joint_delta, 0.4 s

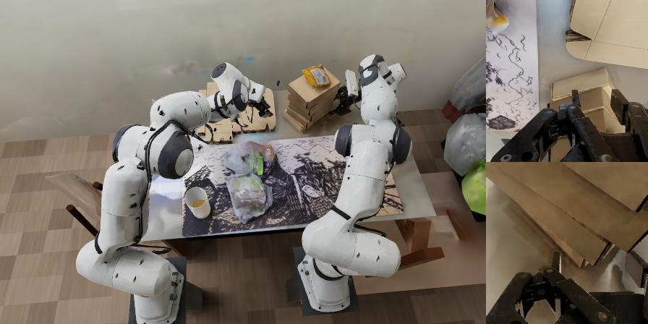R joints -20 69 -13 -53 53 96 49, 709 -478 23, 9 69 -72, 99 -12 1, 71. L joints -20 43 -16 -87 -31 147 73, 638 -172 129, 7 -56 -83, 99 16 -2, 39. Camera -137 -19 1165, 46 -2 -89, -8 -100 -2

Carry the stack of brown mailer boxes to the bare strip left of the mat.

R490512500526497489517473 L481602495622524485510501
